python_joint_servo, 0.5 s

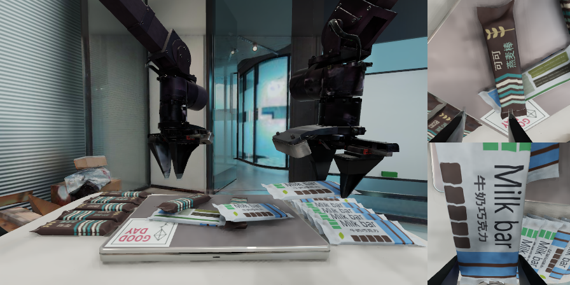R joints 19 97 58 -42 4 -80, 298 -210 93, 10 -1 -99, 98 17 10, 49. L joints -30 131 107 -68 1 12, 366 80 98, -9 -1 -100, -67 -74 6, 40. Camera -34 -11 181, 100 1 -5, 1 -100 0
right.servo_j([0.338, 1.698, 1.011, -0.738, 0.064, -1.405])
right.gripper.move(0.049)
left.servo_j([-0.525, 2.283, 1.872, -1.193, 0.016, 0.209])
left.gripper.move(0.040)

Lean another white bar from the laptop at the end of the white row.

right.servo_j([0.000, 1.320, 0.498, -0.437, 0.030, -1.553])
right.gripper.move(0.006)
left.servo_j([-0.574, 2.394, 2.082, -1.320, 0.027, -0.017])
left.gripper.move(0.038)
